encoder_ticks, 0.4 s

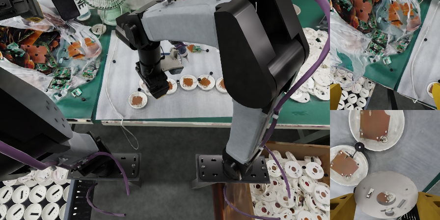R joints 45 108 79 -61 1 103, 246 54 285, 2 0 -100, -85 -53 -2, 58. L joints 37 77 97 -82 7 11, 237 343 523, 44 18 -88, 40 -92 1, 93. Camera -85 9 768, 45 1 -89, 2 -100 0
2563,3272,2951,1353,2059,3221,58,2465,2925,3153,1112,2126,2177,93

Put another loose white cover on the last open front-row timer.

2614,3357,3048,1324,2046,3295,46,2465,2925,3153,1112,2126,2177,93
